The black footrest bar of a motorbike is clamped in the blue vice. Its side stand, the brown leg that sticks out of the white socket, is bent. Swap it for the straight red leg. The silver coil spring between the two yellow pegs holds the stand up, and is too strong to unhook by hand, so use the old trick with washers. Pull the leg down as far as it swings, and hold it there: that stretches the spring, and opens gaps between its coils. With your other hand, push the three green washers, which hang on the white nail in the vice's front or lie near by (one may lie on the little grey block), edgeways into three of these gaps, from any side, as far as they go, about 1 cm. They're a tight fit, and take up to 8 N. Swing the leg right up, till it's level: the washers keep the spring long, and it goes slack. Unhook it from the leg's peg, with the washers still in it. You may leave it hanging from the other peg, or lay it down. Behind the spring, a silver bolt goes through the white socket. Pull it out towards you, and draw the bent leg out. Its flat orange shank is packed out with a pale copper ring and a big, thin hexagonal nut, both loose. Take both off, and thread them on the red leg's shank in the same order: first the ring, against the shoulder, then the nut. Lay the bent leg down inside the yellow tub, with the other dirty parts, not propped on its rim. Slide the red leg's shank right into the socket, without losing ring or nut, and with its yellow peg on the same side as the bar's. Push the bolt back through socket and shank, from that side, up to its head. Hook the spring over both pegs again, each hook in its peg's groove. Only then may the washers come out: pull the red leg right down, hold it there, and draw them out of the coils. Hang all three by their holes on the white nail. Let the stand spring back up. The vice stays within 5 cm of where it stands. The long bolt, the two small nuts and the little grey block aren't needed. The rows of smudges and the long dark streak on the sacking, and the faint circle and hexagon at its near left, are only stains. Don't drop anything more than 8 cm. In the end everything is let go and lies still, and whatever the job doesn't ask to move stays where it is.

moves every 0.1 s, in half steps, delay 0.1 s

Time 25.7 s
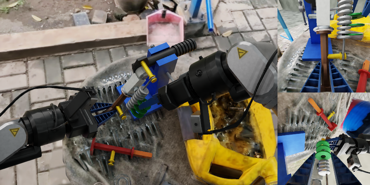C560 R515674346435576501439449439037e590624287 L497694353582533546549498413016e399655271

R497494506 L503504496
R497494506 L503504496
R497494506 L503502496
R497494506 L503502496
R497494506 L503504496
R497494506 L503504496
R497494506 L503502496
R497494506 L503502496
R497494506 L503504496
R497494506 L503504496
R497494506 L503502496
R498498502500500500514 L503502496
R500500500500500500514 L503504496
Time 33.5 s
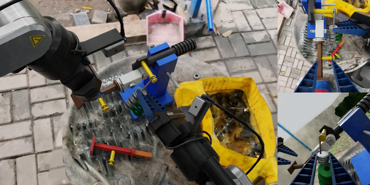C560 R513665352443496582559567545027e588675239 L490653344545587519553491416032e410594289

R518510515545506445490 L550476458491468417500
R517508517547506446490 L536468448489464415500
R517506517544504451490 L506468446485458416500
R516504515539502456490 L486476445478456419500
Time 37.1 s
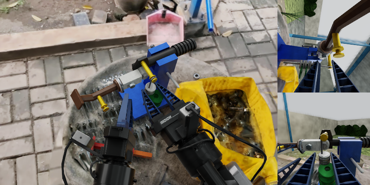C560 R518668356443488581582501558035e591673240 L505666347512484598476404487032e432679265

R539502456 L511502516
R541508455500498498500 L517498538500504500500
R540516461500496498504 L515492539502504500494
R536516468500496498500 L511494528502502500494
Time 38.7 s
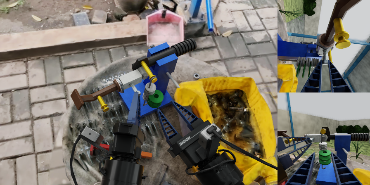C560 R527670344440488579580500560038e599668229 L511665348513483598476404487014e435679266

L516522444499510526490
L504540432500520553490
L501558429500530575490
L507562428500534587490
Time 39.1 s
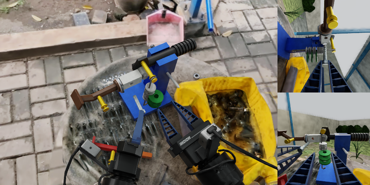C560 R527670344440488580580500560038e599668229 L514670336525488596501401487014e429678264

L516558438504540590490
L524554449504544588490
L527550464506548587490e451438548
L532546469507552583490e471430560
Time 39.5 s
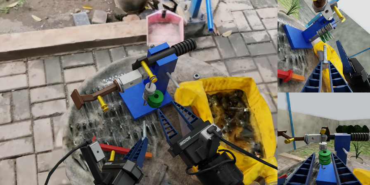C560 R527670344440488580580500560038e599668229 L517683325552513584558422476014e414667271

L528546479510554577490
L530546483513558576490
L520554479515564574490
L513558476517568572490
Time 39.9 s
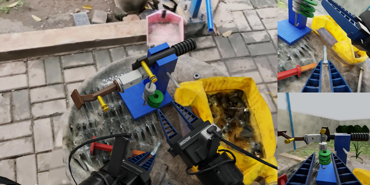C560 R527670344440488580580500560038e599668229 L522694320566543561575465444014e412649286

L497562473515558560490
L491560470514550547490e533440530
L492558476507528526490e519490510
L498546489501508506490
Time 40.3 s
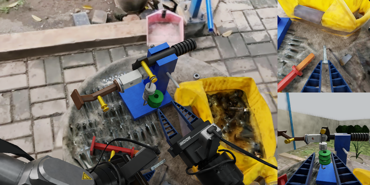C560 R527670344440488580580500560038e599668229 L522706315564564542555499417014e418632296

L498530491
L499514492
L501506492
L501506492
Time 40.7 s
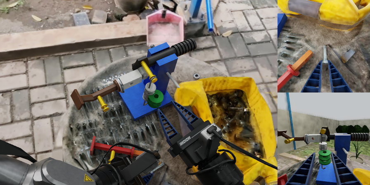C560 R527670344440488580580500560038e599668229 L522710315564565541554501416014e419634296

L499506494
L499506494
L499506494
L499506494
L499506494
L499506494
L499506494
L499504494
L499504494
L499504496498500502515
L499504496498500502515
L499504496500502500511
hold
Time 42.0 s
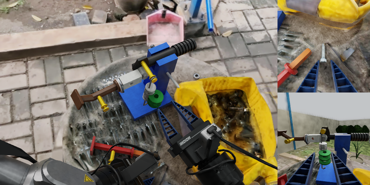C560 R527670344440488580580500560038e599668229 L522711314564565540554499416027e419634296

hold
hold
hold
L483476495501500504500
L466454488501498506500
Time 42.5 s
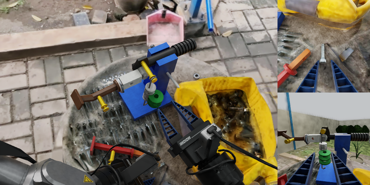C560 R527670344440488580580500560038e599668229 L521710313564566540553500415027e420632297

L467420516502496521500
L472402544504494535500
L482372564506496534500
L481368561501496529500
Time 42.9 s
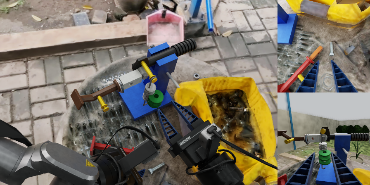C560 R527670344440488580580500560038e599668229 L513696317549577541555509417027e421612298

L477368569494496519506e498382465
L473372568490498512506e480426464
L462390572484498507505
L456402573483500505500
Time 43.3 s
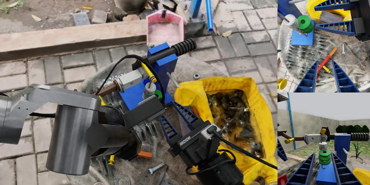C560 R527670344440488580580500560038e599668229 L507673329537586535554512416033e422591293

L439428578481502505500
L430444583481506505500e494532513
L437474568483504505500e503538519
L457490547485502503500
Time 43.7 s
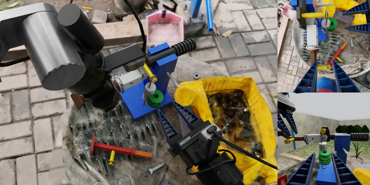C560 R527670344440488580580500560038e599668229 L493659345533592523550504413034e419591292

L482498521491502502500
L499498508
L507500497
L503500496
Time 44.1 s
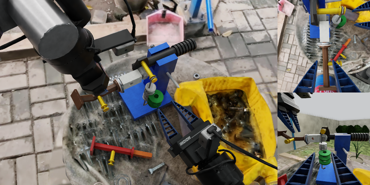C560 R527670344440488580580500560038e599668229 L489658350532593518549500413034e421594294

L503500496
L503500496
L503500496
L503500496
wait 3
L511522504502500498500
L521546510503500496500
L517548507
L509536504
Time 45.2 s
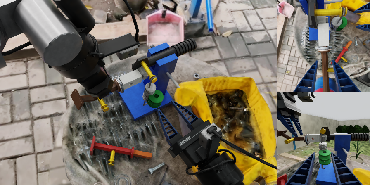C560 R527670344440488580580500560038e599668229 L492663351533592519549500413034e422596295

L505516505500498500473
L502508502500498500473
L502502502502500500485
L502502500502500500492
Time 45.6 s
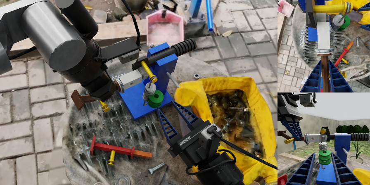C560 R527670344440488580580500560038e599668229 L493667351533592519549500413016e422598296

L502502500500500500492
L500500500500500500492
R504468503486500522500 L489500494
R506438503472502544500 L476502485
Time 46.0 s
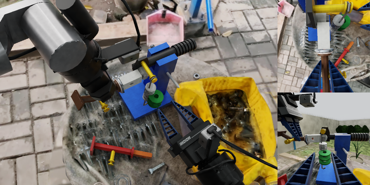C560 R528669344441489580580504560038e599668230 L493667351533592519549501413016e422598296

R499408516457500557495 L463504479
R491398529445496567495 L458504476e453508481
R476392544441490564493 L458502476e453510481
R466402553438488560495 L461502479
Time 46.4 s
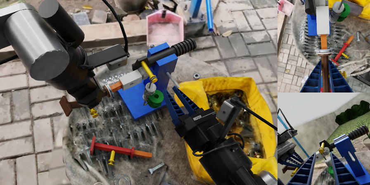C560 R527654349444494583566558548033e601665235 L486667347533592519549501413016e414598293

R457410557437486556494 L470498488498496477490
R451418558435486555500e507428627 L478494498496492455490
R449430554433484553495e503418616 L492464521496486442490
R447442547436480551500 L514434537499484437490
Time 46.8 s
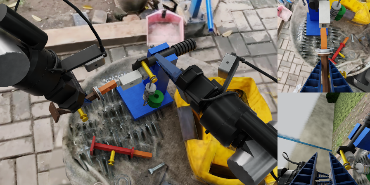C560 R518639359435510576528595512026e601656257 L481666345551584519550488414016e402602286

R443452532437478557495 L525404553504480434490
R443460522436476559500 L522400557504480436490
R442472506438470562495 L515400554503480438490e478560488
R444476494442466562500 L507406548501480439490e482570489
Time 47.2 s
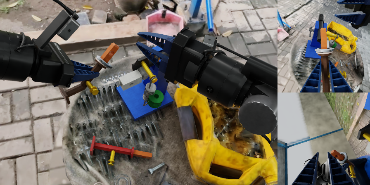C560 R507631364418511557489593466020e595649272 L486647355581552529550466420016e394610281

R455486488454470553500 L502428533499484451490
R466488486468476541500 L495446526499486463490
R483494493484488521500 L498474512500494480490
R494498499495496507500 L502494502499498494490
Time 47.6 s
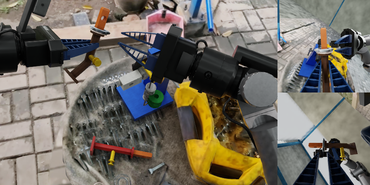C560 R499629361408496538471572437018e585654278 L486633361589525538545451425016e392619279

hold
hold
hold
hold
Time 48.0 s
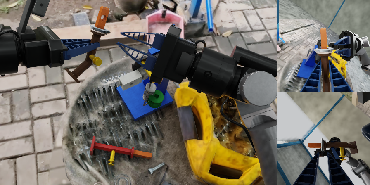C560 R498628361407495537470570435018e583655278 L486633361589524538545450426016e391620279

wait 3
R479498512
R457498525500498498500
R456498520
R469498513
R487500506500500498482
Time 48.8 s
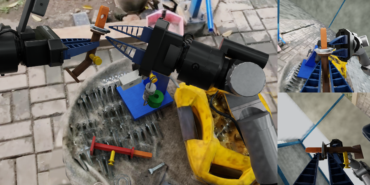C560 R492628365407495536471570435018e579653282 L486633361589524538545450426016e391620279

R496502501500500498482
R498500500500500500493
R498502500498500500493
R500502500498500500494
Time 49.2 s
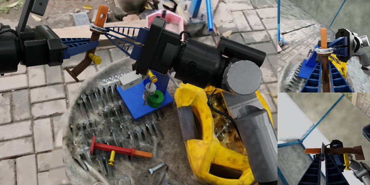C560 R491628365407496536472571435007e578653283 L486633361589524539545451426016e391620279

hold
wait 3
R501494506
R504486513
R510472524
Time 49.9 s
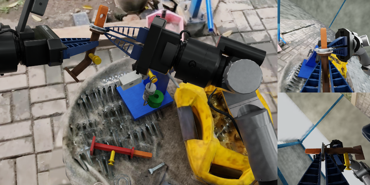C560 R491627366407496536472570435007e578652283 L486633361589524539545451426016e391620279

R515464531
R518460536
R516460535
R514462535
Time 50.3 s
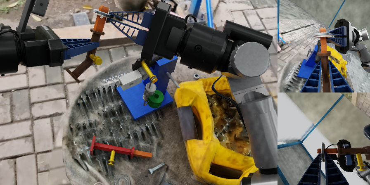C560 R493621371407497536472570434007e576646288 L486633361589524538545450426016e391620279

R513464531 L497498504
R507478516 L493524482503504507490
R501488504 L489548461506508513490
L493582438507518526490
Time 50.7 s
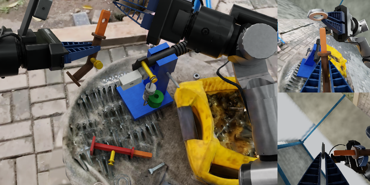C560 R495616376407497537472570435007e574640291 L487636358590526535544453423016e391620278

L503598427512528537490
L515606419513536541490
L523600421515538539490e510520512
L533596419517540538490e519528520
